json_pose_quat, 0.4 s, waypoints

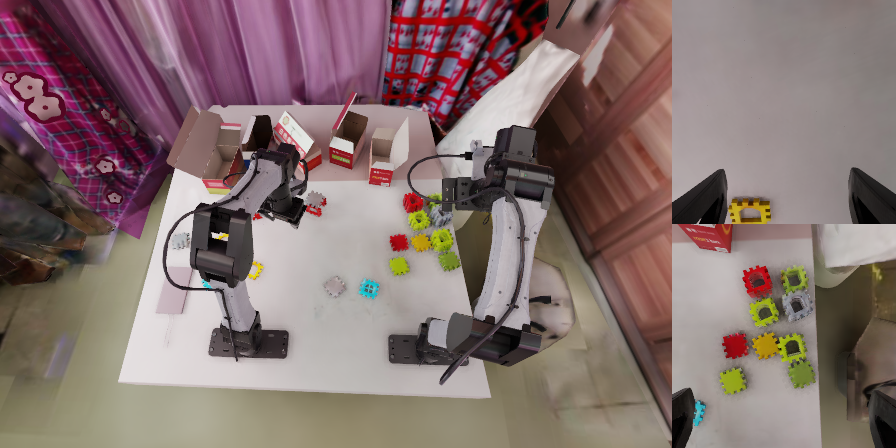R 278 -272 294, 44 1 -90, 2 -100 0, 98. L 319 161 85, -5 1 -100, -33 -94 1, 69. Camera -140 3 944, 47 1 -88, 4 -100 0
{"right": {"position": [0.278, -0.272, 0.294], "rotation": [0.001, -0.974, -0.008, -0.228], "gripper": 0.098}, "left": {"position": [0.319, 0.161, 0.085], "rotation": [0.001, -0.985, 0.168, 0.026], "gripper": 0.069}}

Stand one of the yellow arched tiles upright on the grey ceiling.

{"left": {"position": [0.210, 0.247, 0.062], "rotation": [0.024, -0.975, 0.168, 0.145], "gripper": 0.070}}
